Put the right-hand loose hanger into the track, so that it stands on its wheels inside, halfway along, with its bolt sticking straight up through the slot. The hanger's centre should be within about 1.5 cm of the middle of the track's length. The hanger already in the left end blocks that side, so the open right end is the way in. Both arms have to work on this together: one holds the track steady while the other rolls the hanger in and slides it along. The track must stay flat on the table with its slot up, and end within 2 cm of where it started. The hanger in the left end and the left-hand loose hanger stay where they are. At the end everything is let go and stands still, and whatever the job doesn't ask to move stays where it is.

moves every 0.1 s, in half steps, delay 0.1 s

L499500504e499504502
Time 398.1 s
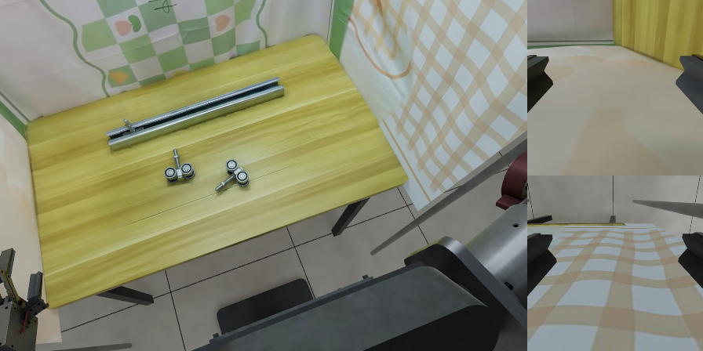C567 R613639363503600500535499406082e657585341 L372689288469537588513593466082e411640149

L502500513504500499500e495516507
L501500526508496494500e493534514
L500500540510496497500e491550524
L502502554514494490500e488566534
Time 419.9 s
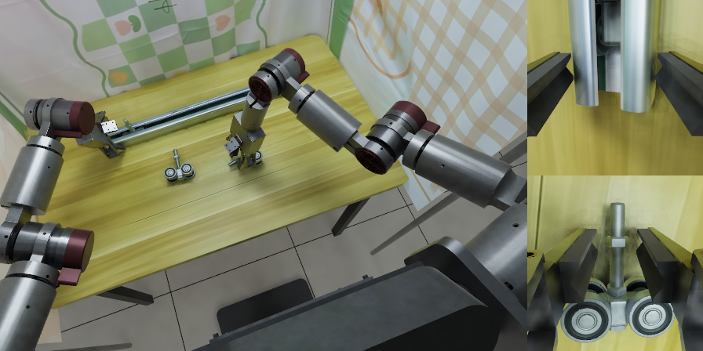C567 R481730362479598502447487584029e554650329 L393731382504593537533534412059e397647286

R499506502
hold
R500500500500500500470
R500500500500500500470
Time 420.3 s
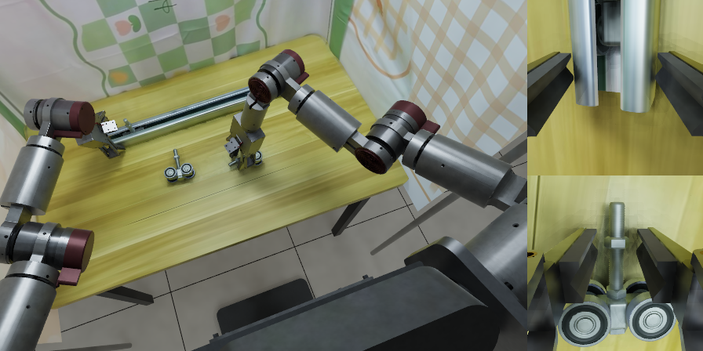C567 R481731362479598502447487584023e554650329 L393731382504593537533534412059e397647286

R500500500500500500483
R500500500500500500489
R500500500500500500489
R500500500500500500489
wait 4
R497490501503506503490
R495480502506514506490
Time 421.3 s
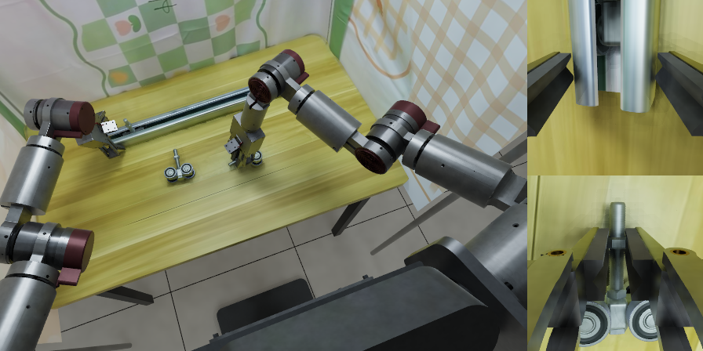C567 R480730362478598503448486584012e554651328 L393731382504593537533534412059e397647286

R493480502509524510490
R492486499511530512490
R492492497510530514490
R492492499510530514490
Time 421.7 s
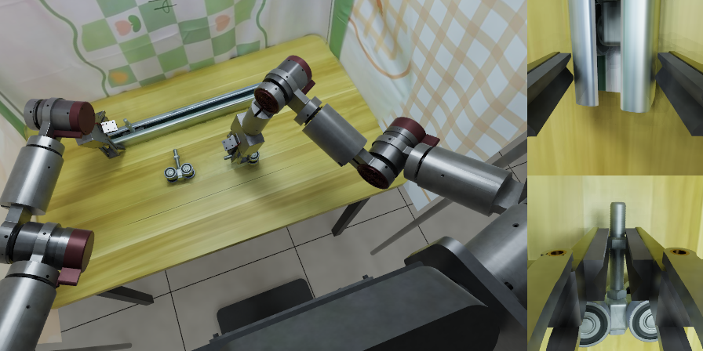C567 R478725364472595515466476591012e557659323 L393731382504593537533534412059e397647286

R492492499511530517490
R492494497510528519490
R492496497508528518490e526536475
R492494497508528520490e526532482
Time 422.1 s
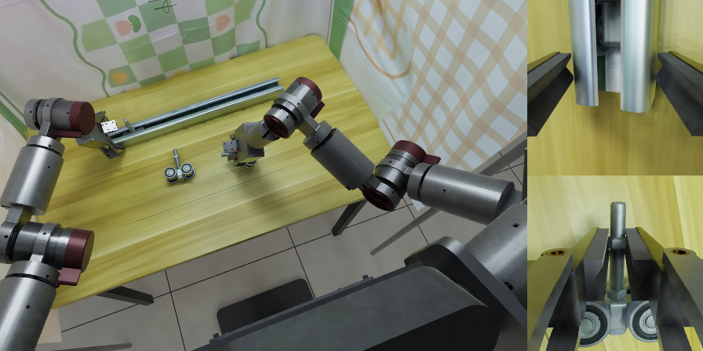C567 R477724364466590527488467594012e561666316 L393731382504593537533534412059e397647286

R491490501508526520490
R495494502508528520490
R491490501509528522490
R491492497506526524490e526524482
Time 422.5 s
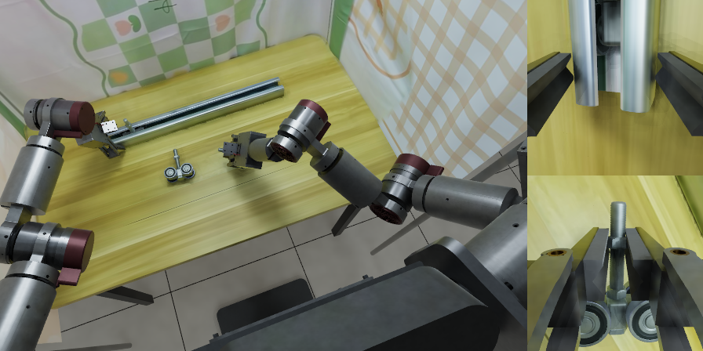C567 R474721365460581543519462591012e566673309 L393731382504593537533534412059e397647286

R492492499506524524490e529522491
R493488508508522524490
R492492504506524525490
R492494499506524525490
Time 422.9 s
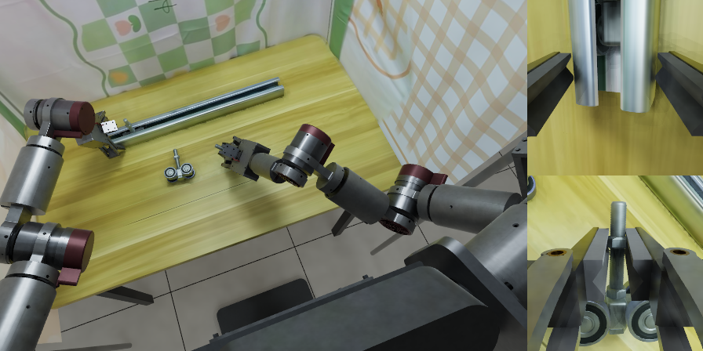C567 R472718366455572553540463584012e570677305 L393731382504593537533534412059e397647286

R490492499507522528490e524516487
R490494499504520529490e525514496
R492494506507518528490
R492496506507518528490
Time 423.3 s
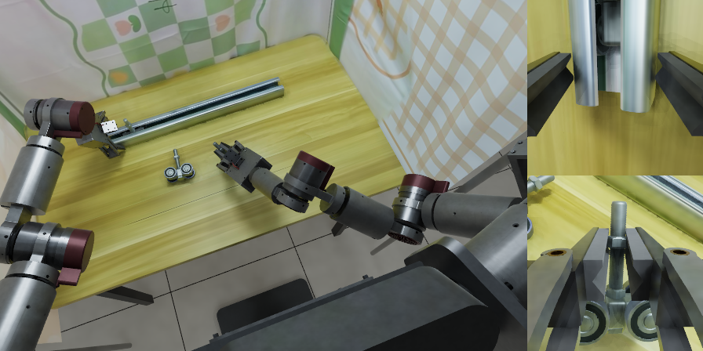C567 R470717366451558565564474572012e575681300 L393731382504593537533534412059e397647286

R493500502505514523490
R492506497503510520490e508504501
R494508500504510518490e507504511
R495508502505508515490
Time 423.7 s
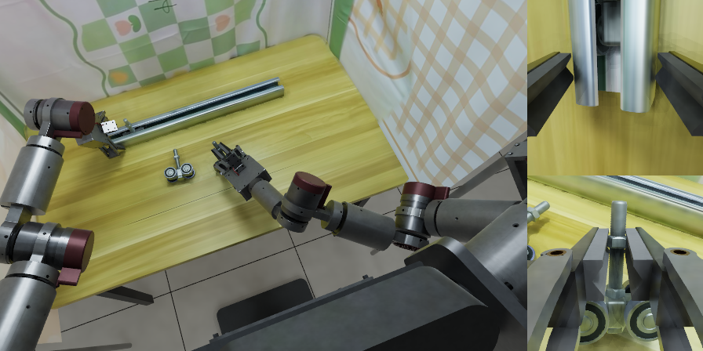C567 R468718366449547572576485563012e577682296 L393731382504593537533534412059e397647286

R494504504504506512490
R496506501503504510490
R496504501501504509490
R496504499502504507490e498500516
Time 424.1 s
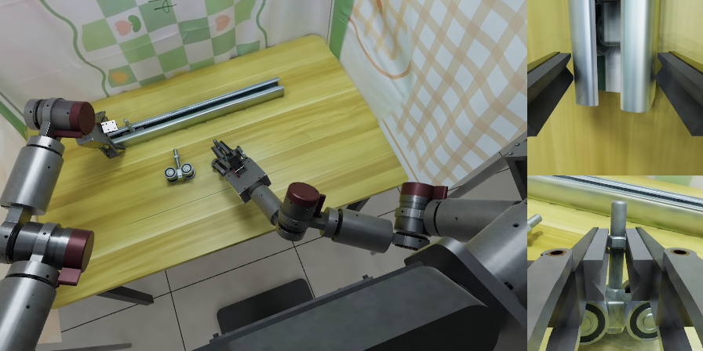C567 R468719368449541576580490559012e577683296 L393731382504593537533534412059e397647286

R498502499501502504536e500500519
R499498504502500501536
R499498502502500501529
R500498500500500500510
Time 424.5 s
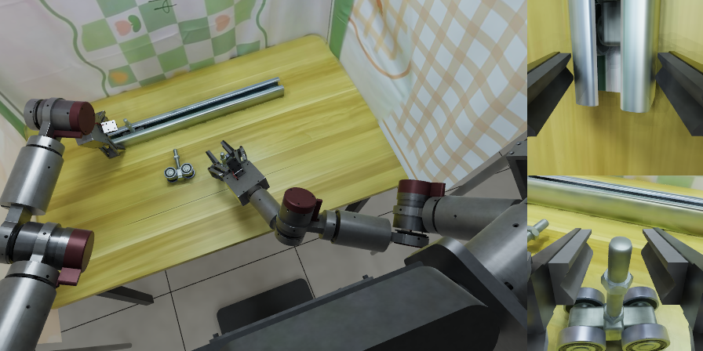C567 R466718367448538577581493558041e577682298 L393731382504593537533534412059e397647286

hold
hold
hold
R505500493498498499500
R509500486494494500500
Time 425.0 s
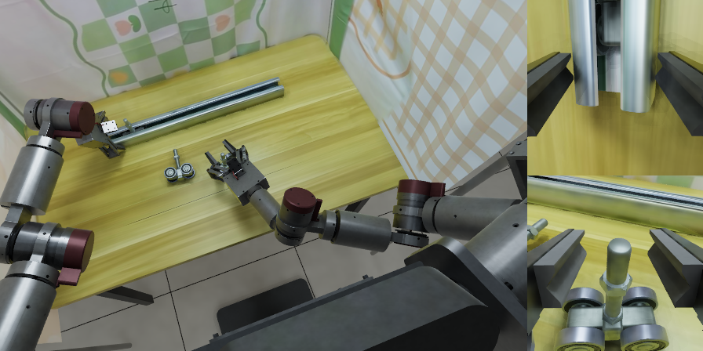C567 R466718367448538576581493558046e577683298 L393731382504593537533534412059e397647286

R511498487492494499500
R514502490492496499500
R512502489494498500500e516504521
R512502491496498499500e515502524
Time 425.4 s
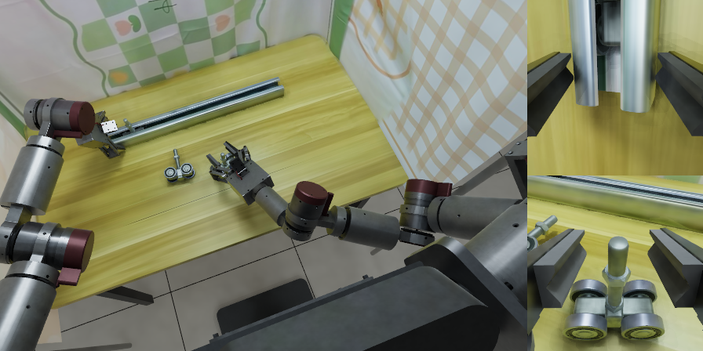C567 R468717364445542573578495562046e581684299 L393731382504593537533534412059e397647286

R508500494498496499500
R506498496496496499500
R508500496
R508498496496498501500
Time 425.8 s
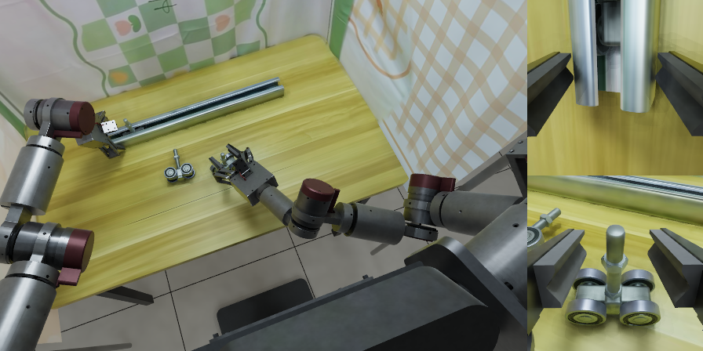C567 R470717362444544570577497564046e584685302 L393731382504593537533534412059e397647286

R506498494
R508500496496498499500
R506500496e506498519
R505500498e506498519
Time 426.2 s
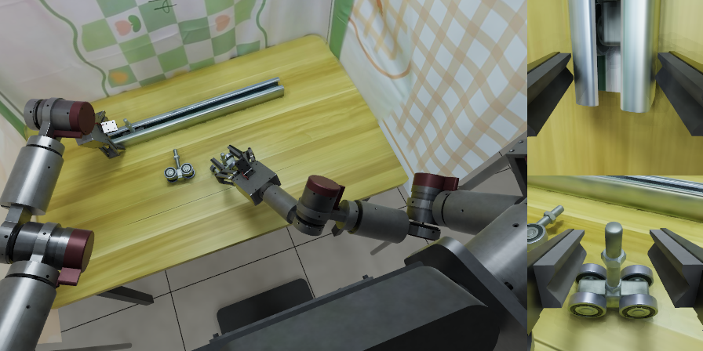C567 R471717361443547568576498565046e585685303 L393731382504593537533534412059e397647286

R504498499498498499500
R504498499
R505500498
R503500497498498499500
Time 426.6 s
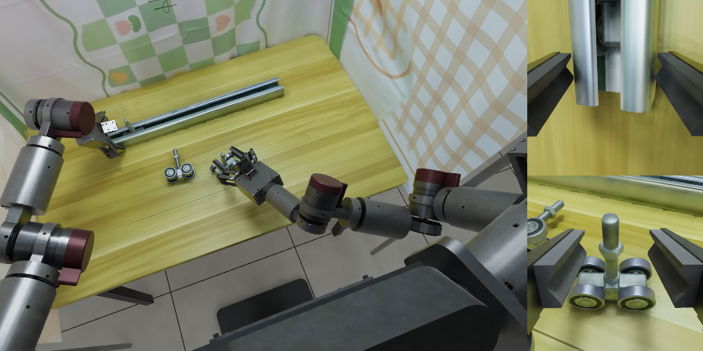C567 R472717360443548566575499566046e587685305 L393731382504593537533534412059e397647286

R503500497
R504498499
R503498497498498499500
R503500497
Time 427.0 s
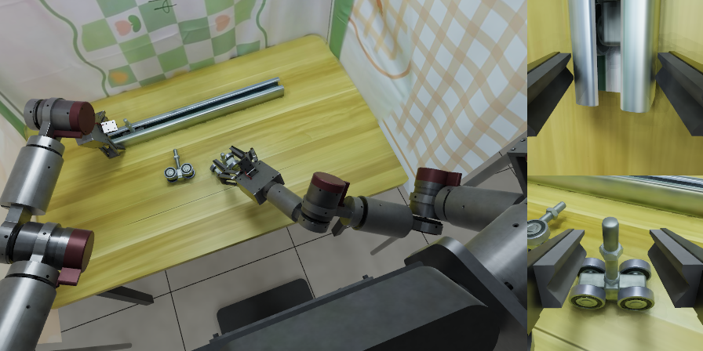C567 R472716360442548565575499567046e587685306 L393731382504593537533534412059e397647286

R505500498
R505500498498498499500
Re504498514
hold
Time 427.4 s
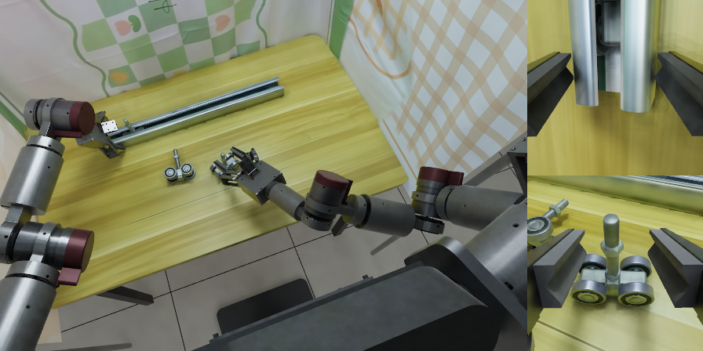C567 R473716359441549564574500568046e588685306 L393731382504593537533534412059e397647286

hold
hold
hold
R494502500498504499477
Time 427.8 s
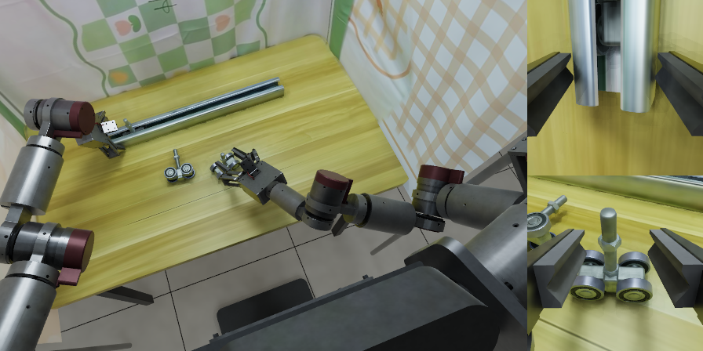C567 R474717359441550564574500568046e588685307 L393731382504593537533534412059e397647286

R489506500498508499477
R485504499500508500485
R488502498
R494500498500502500476
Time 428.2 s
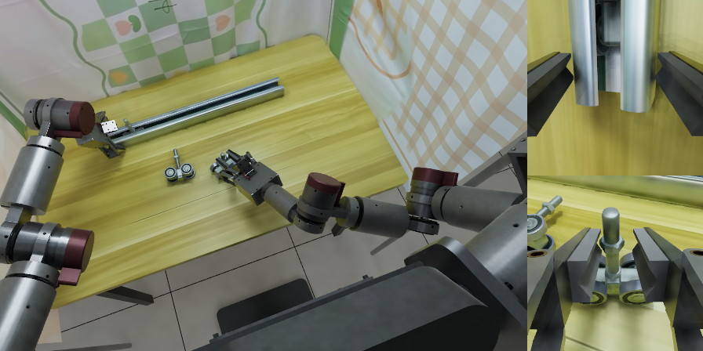C567 R472718360445551566577500564023e585684306 L393731382504593537533534412059e397647286

R498500499500502500476
R498498499500500500487
R500498500500500500488
R500500500500500500488
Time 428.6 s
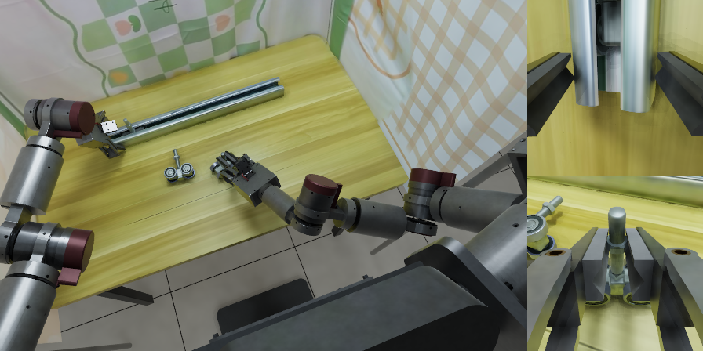C567 R472718360445551567577500563012e583684305 L393731382504593537533534412059e397647286

R500476500
R500452500
R497464501
R498490499e498496512
Re500498511
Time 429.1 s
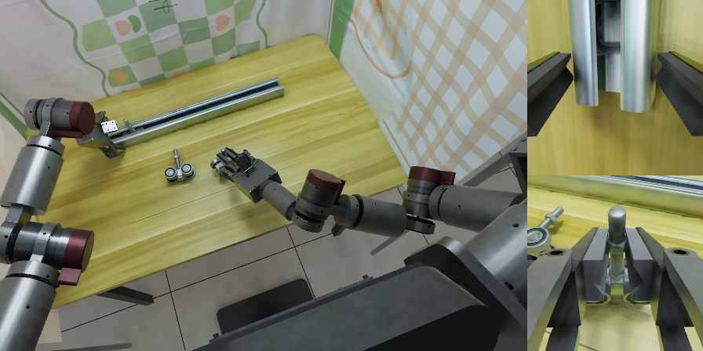C567 R472713360446551567578500563012e582684306 L393731382504593537533534412059e397647286

hold
hold
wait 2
R501496504e500500500
R499490515e499500497
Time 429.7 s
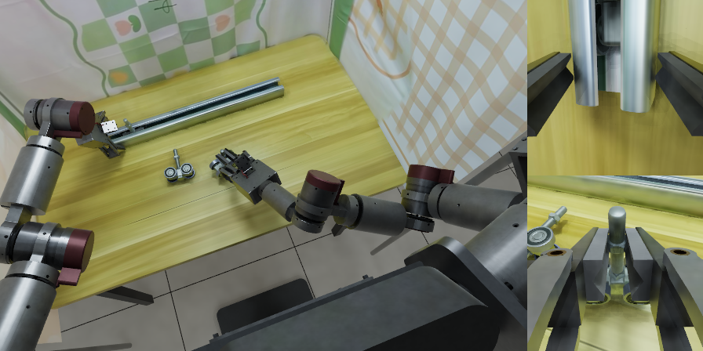C567 R472713359446551566577500563012e582683307 L393731382504593537533534412059e397647286

R498482529497502503490e496498494
R500474542496504505490e493498491
R505466559496504505490e491496488
R511464572496504505490e489496488
